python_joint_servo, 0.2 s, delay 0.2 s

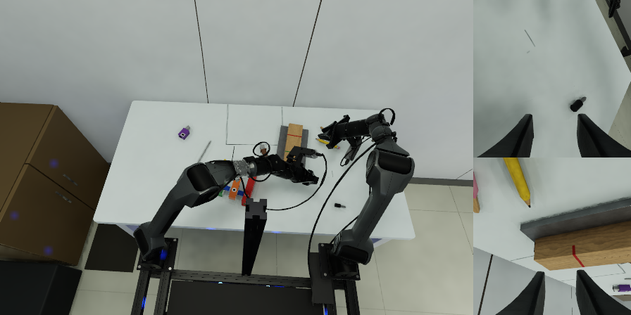R joints -16 117 -82 51 56 76, 459 -293 106, 36 56 -75, -85 52 -2, 25. L joints -56 130 -95 -61 23 24, 261 -227 98, 5 -77 -64, -53 -56 63, 35. Camera -179 21 1016, 49 3 -87, 4 -100 -1
right.servo_j([-0.277, 2.041, -1.428, 0.883, 0.976, 1.330])
right.gripper.move(0.025)
left.servo_j([-0.970, 2.268, -1.658, -1.060, 0.410, 0.413])
left.gripper.move(0.035)

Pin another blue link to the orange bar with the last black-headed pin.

right.servo_j([-0.277, 2.039, -1.428, 0.883, 0.976, 1.330])
right.gripper.move(0.026)
left.servo_j([-1.024, 2.411, -1.790, -1.278, 0.399, 0.914])
left.gripper.move(0.036)
